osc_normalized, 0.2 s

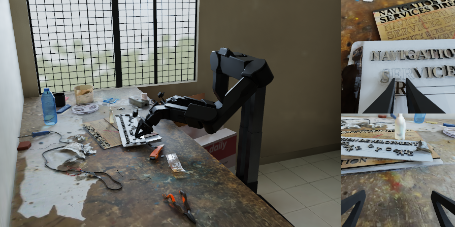R 441 -244 43, 93 -1 -37, -1 -100 1, 99. L 624 29 33, 68 -12 -72, -15 -99 2, 16. Camera 1046 1679 777, -33 -88 -34, -94 35 0

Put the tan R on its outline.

[0.000, 0.000, 0.000, 0.000, 0.000, 0.000, -0.99, 0.010, 0.000, 0.018, 0.000, -0.008, 0.000, 0.80]
